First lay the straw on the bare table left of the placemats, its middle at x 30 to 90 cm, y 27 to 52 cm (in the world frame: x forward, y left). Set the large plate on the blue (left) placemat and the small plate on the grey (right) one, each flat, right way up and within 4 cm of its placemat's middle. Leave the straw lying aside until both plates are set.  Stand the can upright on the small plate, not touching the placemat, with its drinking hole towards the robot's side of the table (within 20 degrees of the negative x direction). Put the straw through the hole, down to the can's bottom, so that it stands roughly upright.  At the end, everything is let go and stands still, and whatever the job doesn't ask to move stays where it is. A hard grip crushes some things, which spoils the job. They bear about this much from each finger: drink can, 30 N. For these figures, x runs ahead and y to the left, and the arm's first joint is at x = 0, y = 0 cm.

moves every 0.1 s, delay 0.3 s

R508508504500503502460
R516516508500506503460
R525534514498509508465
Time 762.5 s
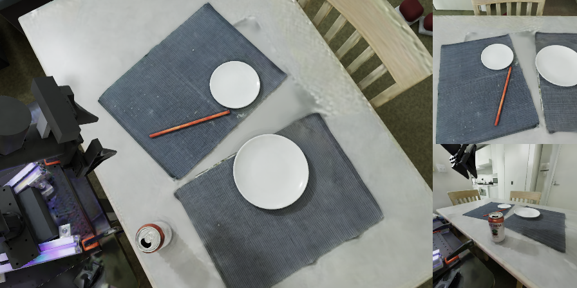C579 R446643283566564539552498415073

R531549519496511513487
R532560523494511516508
R531563523493511518500
R529561522493510517500
R528560521492510517500
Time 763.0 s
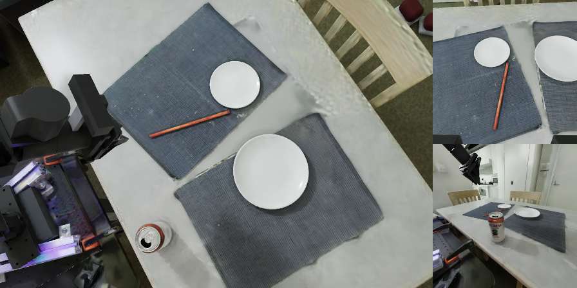C579 R453653287562571532546500411028

R523556518492509516500
R519553516492508516500
R514546512493506514500
R511540510494505513500
R509532508495504509500
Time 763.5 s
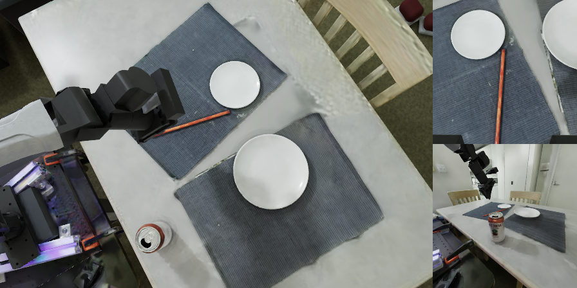C579 R467677297549585519536500407026

R508526507496503507500
R502519503497502505500
R497515500497501505500
R493513497497501505500
R493512497497501504500
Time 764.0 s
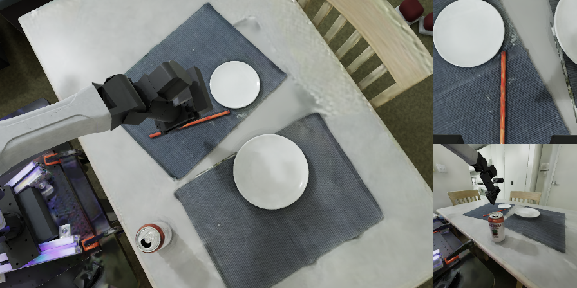C579 R475687302542590514532500405026

R494512498497501504500
R494513498497501504500
R494512498497501504500
R495509498498500503500
R497504499
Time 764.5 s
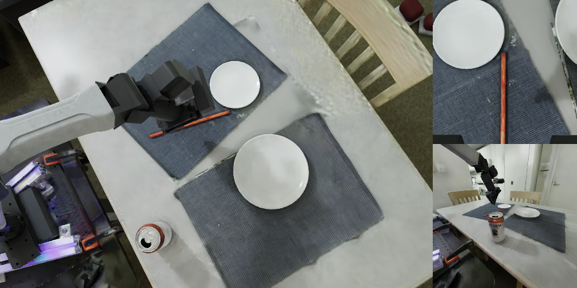C579 R476688303541590514532500405026

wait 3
R508507505501500498500
R515515510502500496500
R518525512502500496500
R518531513502500497500
R515528511
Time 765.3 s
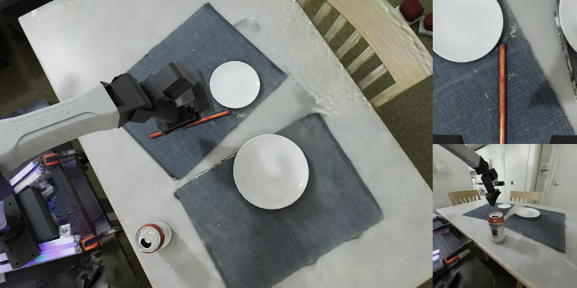C579 R475692302538592511531499405026

R514523510502500498500
R512517508501500498500
R510514506501500499500
R507508505
R505504503
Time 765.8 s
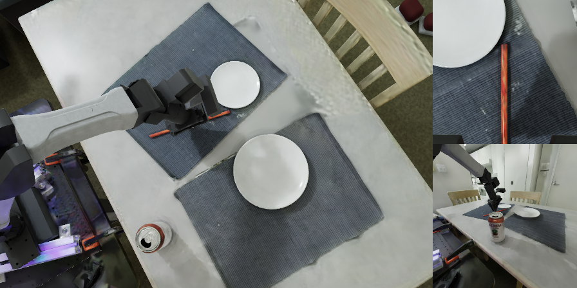C579 R478704304538592511531498405026

R505500503
R505499504
R506499503
R505499503
R505500503
R503501502
R502501501
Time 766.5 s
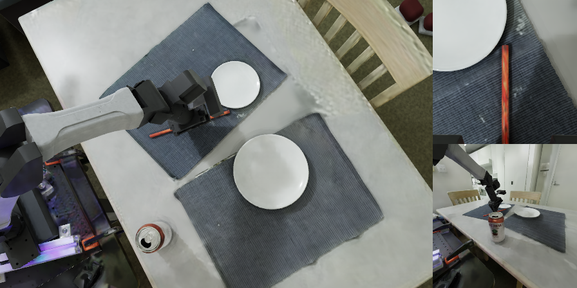C579 R479707305537592511531498405026

hold
hold
hold
hold
R499500500500500500474
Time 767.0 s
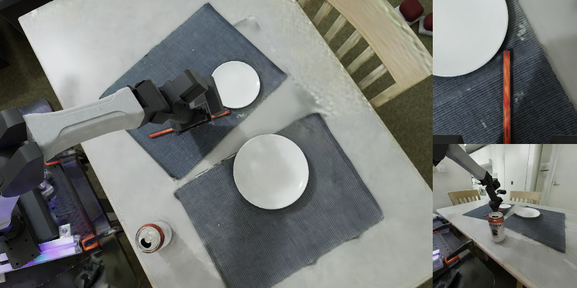C579 R480707306539592511531499405026

R499500500500500500474
R499500499500500500486
R499500499500500500494
R499500499500500500494
R499500499500500500494
R496491498
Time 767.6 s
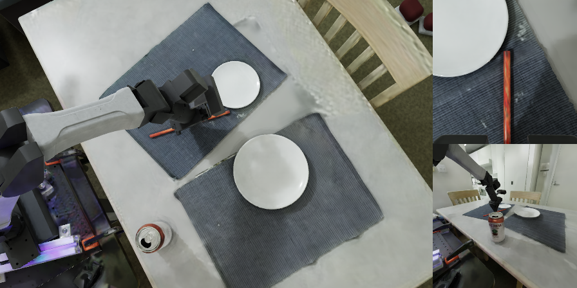C579 R480707306539591511531499405006

R493483497
R490474495
R487466494
R487462494
R489463496
R491473496
R491483497
R492488497
R493488498
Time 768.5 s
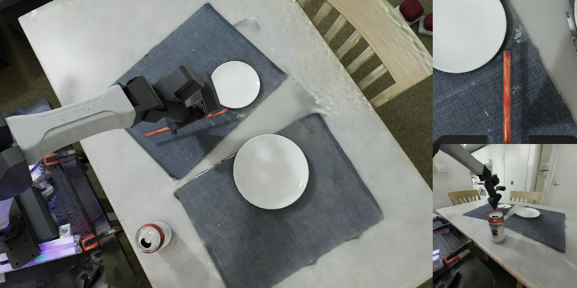C579 R478699305539591512531499405006

R494488498
R494488499
R495488499
R497491500
R498495500
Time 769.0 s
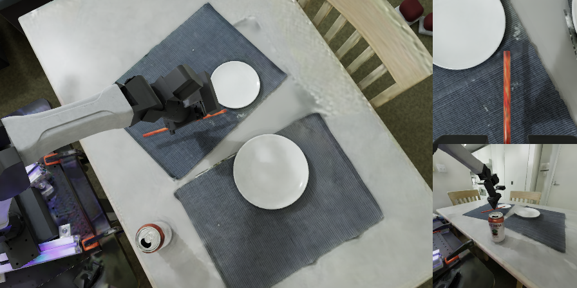C579 R477698304538592511531499405006

R499501499
R499504498
R499504498
R500503499
R500502499
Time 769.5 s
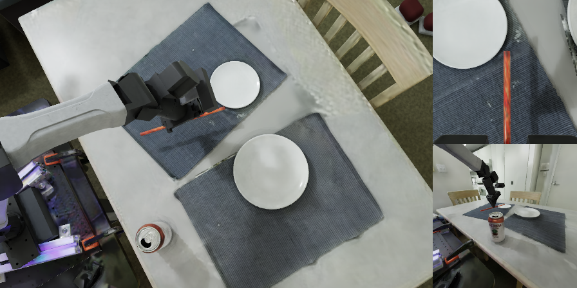C579 R476695305539591512531499405006

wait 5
R494501509501495499494
R486500518502489497494
R468499529502482497494
R455493540503477497494
R447488547504473496494
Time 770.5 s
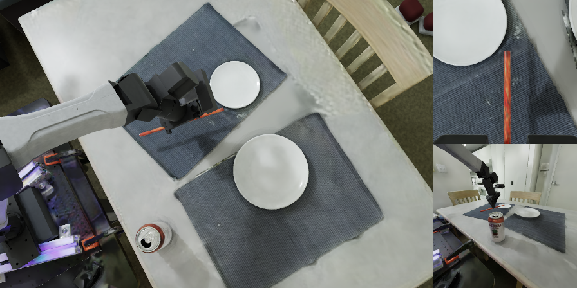C579 R475697304538592511532498405006

R444488549505472496494
R442491546504472497494
R441494543503473499494
R441496543503473500494
R440496542502473500494
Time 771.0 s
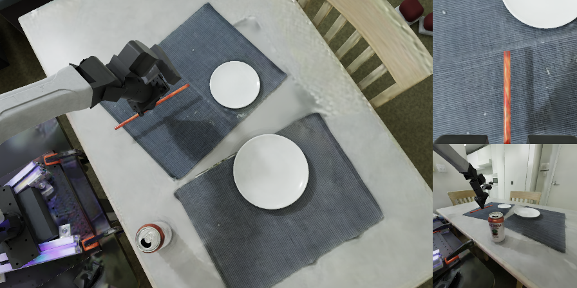C579 R453698318533592520558497418006

R439495541503473500494
R438495541503473500494
R439494540503473500495
R442494541503474500494
R451498542505478500495
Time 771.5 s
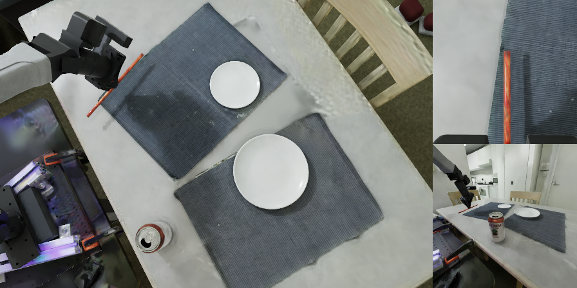C579 R427699334523593530582497443006

R460503545506481499495
R476515539505487500494
R488527533503492500495
R496531520500496501495
R500528512499498501495
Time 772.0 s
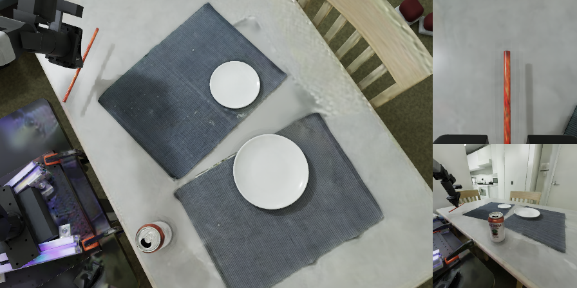C579 R404697348514591539595498470006

R501516510
R502507511
R502503511
R502503510
R502503509
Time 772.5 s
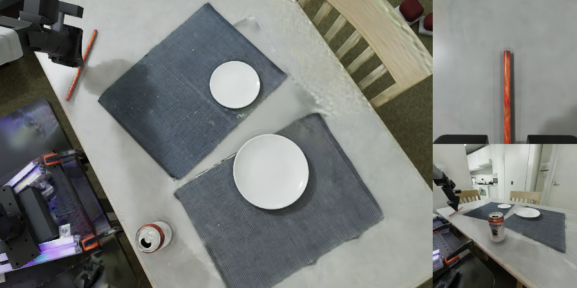C579 R401706352512592537596498473006

R502504509
R502503508
R500503506
R499502502
R499500501
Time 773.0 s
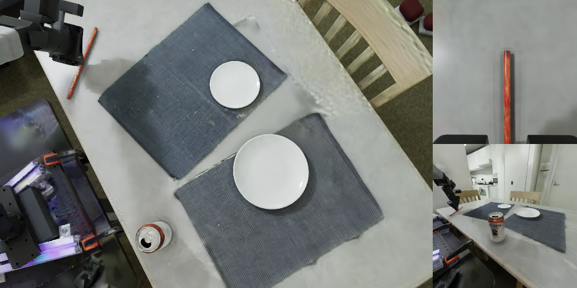C579 R401707353512592538596498474006

hold
hold
hold
hold
hold
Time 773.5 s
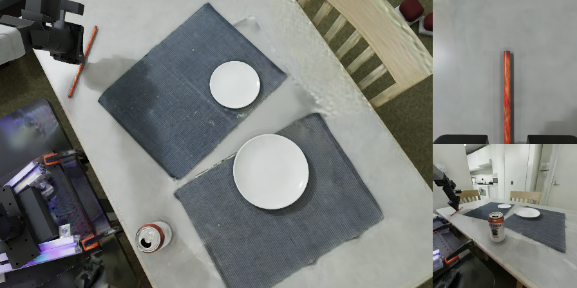C579 R401707355511591539597499475006

R500500499499500500525
R501500499499500500525
R500500499499500500522
R500501497
R499502497
R500502497
R500501498
R500501498
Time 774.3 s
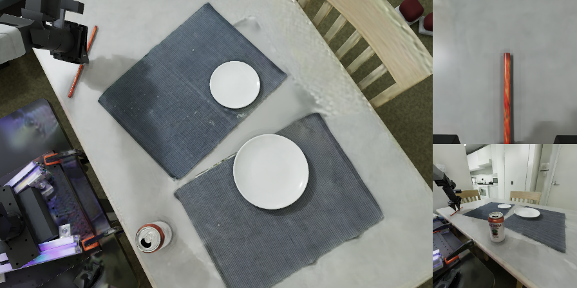C579 R401707355511591540597499475030

R500489490498499499500
R501478482496497498500
R514468474497495492500
R528458468498493486500
R548458461500493480500
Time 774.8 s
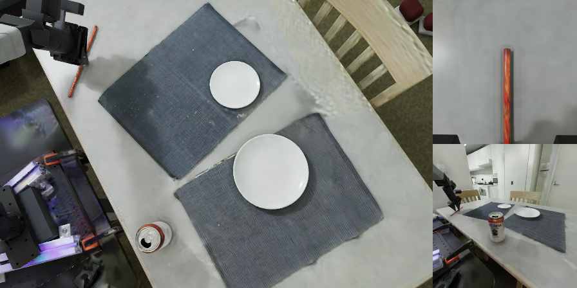C579 R401707354511592537597498476030

R563465456499493475500
R569476450497493473500
R568482449496492473500
R566481450496492473500
R566477453497491472500
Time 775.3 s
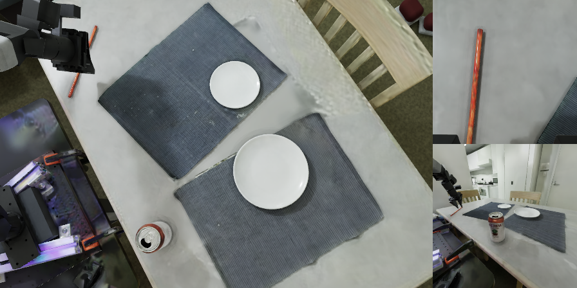C579 R413697341522591535597483484030

R567472456499491471500
R568471457499491471500
R567470457498491470500
R567470457498491470500
R565469457497491470500
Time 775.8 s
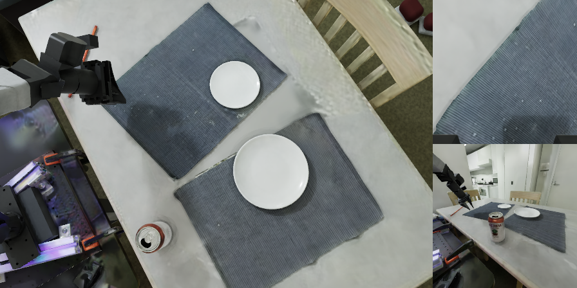C579 R436696318543586529590457495030

R565468456497490469500
R564466456497490469500
R562465456497489469500
R560465457497490470500
R558466457497490470500
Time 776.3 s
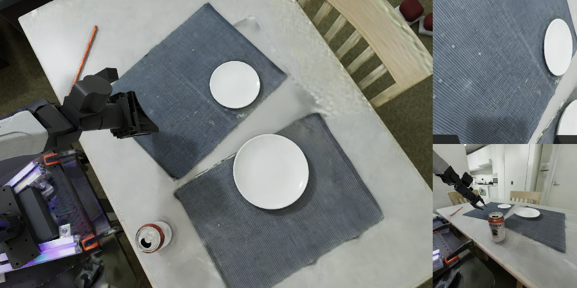C579 R459693297563573527575434505030

R553473457496492473500
R548484457495493477500
R538501463496496484500
R531511470498499489500
R523522485499500495500
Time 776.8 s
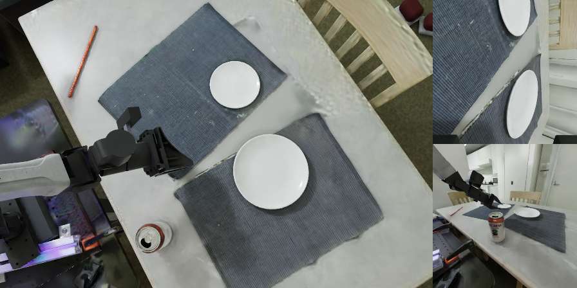C579 R482686274581553526552415513030

R519526496501501498500
R519516505501500498500
R518508506502500498500
R513497505502500496500
R509492504502500496500
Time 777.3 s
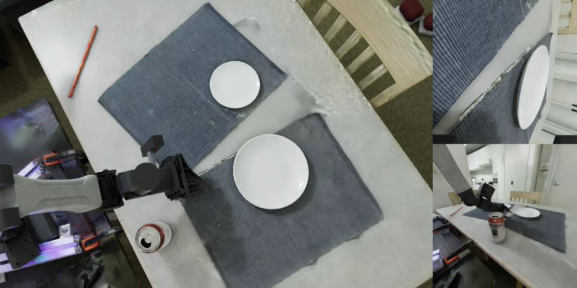C579 R491700262582553522550415516030

R504492502502500497500
R503493502502500497500
R503493502502500497500
R503493502502500497500
R502494502
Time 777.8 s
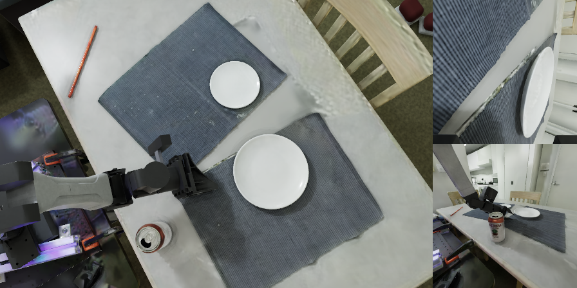C579 R495702263582552522550415516030

R502495502
R501497501
hold
hold
hold
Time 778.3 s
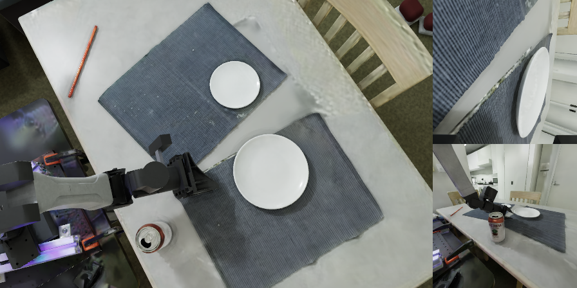C579 R495701264583550523548414515030

hold
R504501501
R509502503
R513503504500500499500
R514507504
R512510504500500500500
R512510504
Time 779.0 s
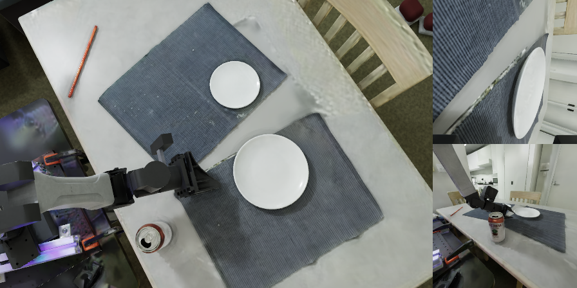C579 R498699264584548523546412514030

R512508504
R513506504501500499500
R513506504
R513508504
R512508504500500500500
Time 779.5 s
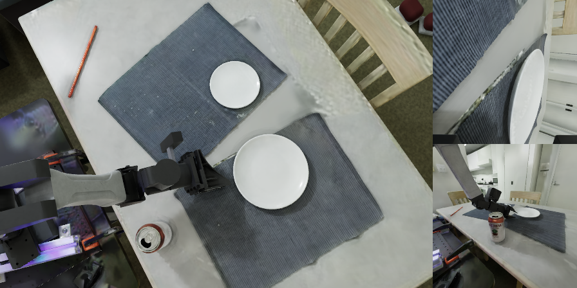C579 R503701266585547524545412514030

R512507504
R511508503500500500500
R510508503
R509509503500500500500
R508508503
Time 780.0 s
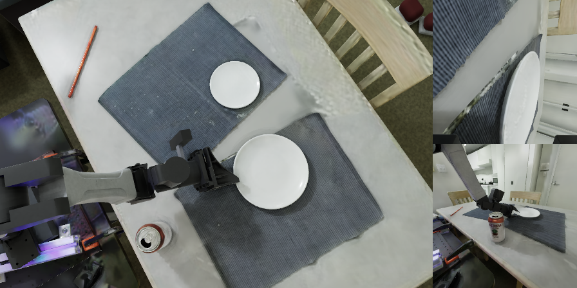C579 R509701268586544524542410512030

R507508502
R507506502
R507506502500500500500
R507507502
R505506501
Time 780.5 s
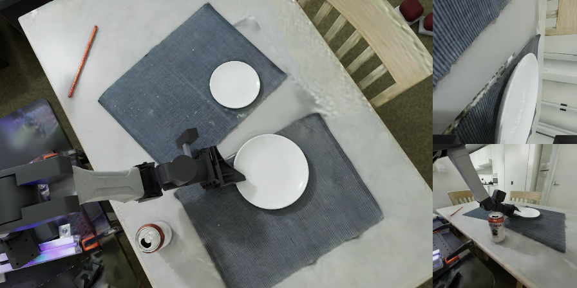C579 R513702269587542524541409512030

R502505501
R501504500
R500504500
R500504500
R500504500
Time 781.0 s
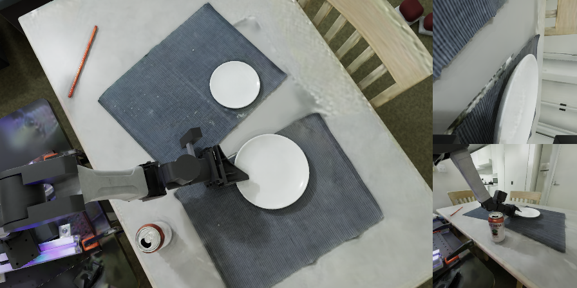C579 R515703269587542525540409511030

R500504500
R500504500
R500503500
R499503500
R499502500
R499502500
R499502500
R499502500
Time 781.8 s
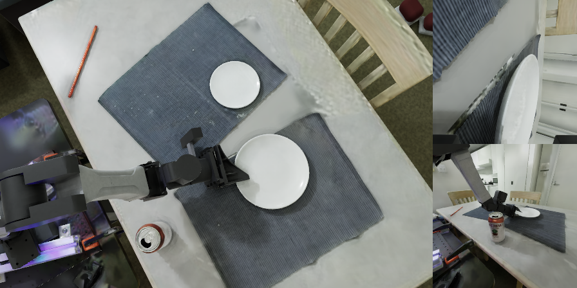C579 R515704269587542524541409512030

R499502500
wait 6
R500500500500500500470
R500500499500500500470
R500499499500500500483
R502495500500500498493
R502495500500500498493
R502495500500500498493
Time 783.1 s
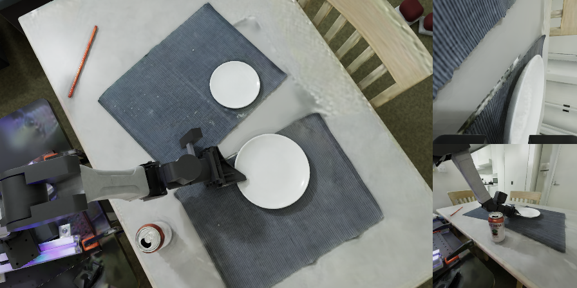C579 R515705269586544524542410512007

R502488499501500494493
R502482500502500491493
R501471500503500486493
R501462500504500483493
R502458500504500483493
R505451500504500483493
R507451501504500484493
R508452501504500485493
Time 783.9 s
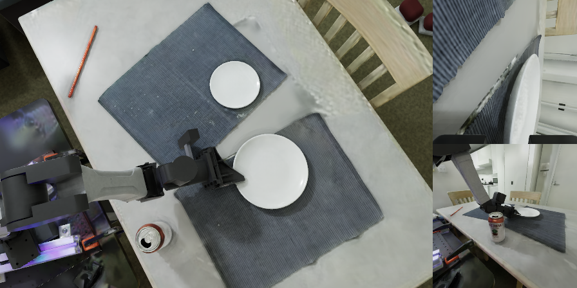C579 R513705269588540525539408511007

R509452502504500486493
R509453502504500486493
R509453502504500486493
R509453502504500486493
R509454502504500486493
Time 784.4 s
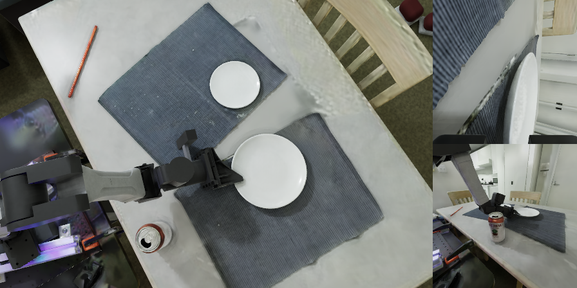C579 R512704269589539525537408511007

R510456502503500486493
R510462501503501487493
R507473501502501490493
R504486500501500494493
R502497500
R501502500
